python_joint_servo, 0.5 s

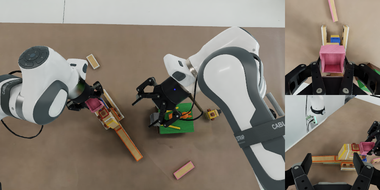R joints 36 18 -22 -90 59 83 -117, 475 -9 294, -50 67 -54, 80 60 1, 80. L joints -2 11 -21 -106 -9 110 -52, 529 179 137, -19 -16 -97, 59 -81 2, 52. Camera 452 1 864, 15 -2 -99, 0 -100 2
right.servo_j([0.636, 0.306, -0.382, -1.571, 1.023, 1.443, -2.037])
right.gripper.move(0.080)
left.servo_j([-0.037, 0.199, -0.375, -1.854, -0.159, 1.919, -0.906])
left.gripper.move(0.052)

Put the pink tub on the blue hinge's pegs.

right.servo_j([0.636, 0.316, -0.382, -1.560, 1.023, 1.443, -2.038])
right.gripper.move(0.079)
left.servo_j([-0.058, 0.249, -0.380, -1.834, -0.141, 1.933, -0.937])
left.gripper.move(0.013)
